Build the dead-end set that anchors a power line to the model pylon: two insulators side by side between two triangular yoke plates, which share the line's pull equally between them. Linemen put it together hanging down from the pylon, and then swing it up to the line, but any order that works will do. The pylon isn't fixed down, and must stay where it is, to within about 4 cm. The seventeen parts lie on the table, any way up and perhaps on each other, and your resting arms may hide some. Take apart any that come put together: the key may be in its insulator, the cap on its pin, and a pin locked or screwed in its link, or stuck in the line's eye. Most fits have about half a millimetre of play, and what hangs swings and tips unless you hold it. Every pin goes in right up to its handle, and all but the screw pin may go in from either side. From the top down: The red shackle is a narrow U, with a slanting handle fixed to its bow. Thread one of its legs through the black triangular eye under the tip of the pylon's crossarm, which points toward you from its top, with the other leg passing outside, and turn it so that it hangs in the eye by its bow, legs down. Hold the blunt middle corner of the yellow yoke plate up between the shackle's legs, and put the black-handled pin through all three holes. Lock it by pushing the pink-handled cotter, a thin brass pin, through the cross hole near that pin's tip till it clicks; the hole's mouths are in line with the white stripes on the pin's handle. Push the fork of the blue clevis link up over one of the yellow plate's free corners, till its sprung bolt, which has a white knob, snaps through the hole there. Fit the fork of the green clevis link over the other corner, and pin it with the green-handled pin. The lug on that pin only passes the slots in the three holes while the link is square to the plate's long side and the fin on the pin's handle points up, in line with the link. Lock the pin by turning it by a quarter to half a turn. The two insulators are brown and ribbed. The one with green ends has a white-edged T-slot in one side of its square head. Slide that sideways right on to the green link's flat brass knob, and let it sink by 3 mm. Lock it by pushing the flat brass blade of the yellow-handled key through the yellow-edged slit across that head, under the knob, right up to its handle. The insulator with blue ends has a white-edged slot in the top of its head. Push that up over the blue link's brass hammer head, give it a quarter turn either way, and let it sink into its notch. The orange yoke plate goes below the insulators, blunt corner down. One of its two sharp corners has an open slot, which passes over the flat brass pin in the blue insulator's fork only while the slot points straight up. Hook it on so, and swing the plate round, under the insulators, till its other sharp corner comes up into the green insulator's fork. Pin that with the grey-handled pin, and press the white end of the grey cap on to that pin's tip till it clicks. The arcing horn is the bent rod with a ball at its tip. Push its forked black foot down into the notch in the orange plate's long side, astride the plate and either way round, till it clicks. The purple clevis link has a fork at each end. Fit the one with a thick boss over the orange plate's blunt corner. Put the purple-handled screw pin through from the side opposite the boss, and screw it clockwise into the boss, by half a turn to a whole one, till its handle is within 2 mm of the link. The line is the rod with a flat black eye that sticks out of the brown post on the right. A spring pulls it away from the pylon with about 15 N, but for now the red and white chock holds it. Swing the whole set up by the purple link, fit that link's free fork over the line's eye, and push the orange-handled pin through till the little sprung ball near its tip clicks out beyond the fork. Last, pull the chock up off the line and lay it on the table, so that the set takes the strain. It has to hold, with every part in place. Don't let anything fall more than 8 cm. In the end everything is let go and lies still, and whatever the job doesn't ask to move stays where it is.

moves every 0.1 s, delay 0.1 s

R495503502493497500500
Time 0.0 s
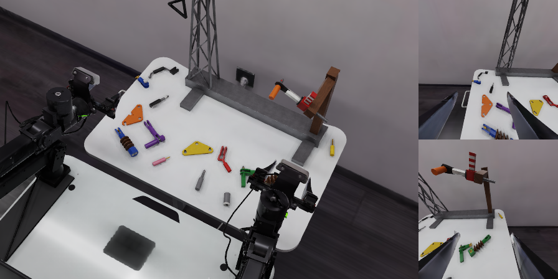C555 R554757405542521588588512455088 L430758477554523581584493446088

R490506505485494500500
R488507507482492500500
R489507507482492499500
R489508507481491499500
R487508508481490498500
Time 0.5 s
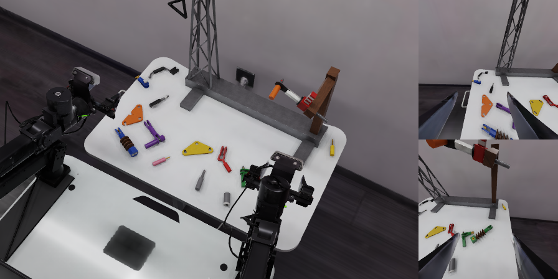C555 R550760408533542584592503462088 L430758477554523581584493446088

R487509508482490498500
R487509508482490499500
R488510509482491499460
R487510511482490499460
R487512511482489498460
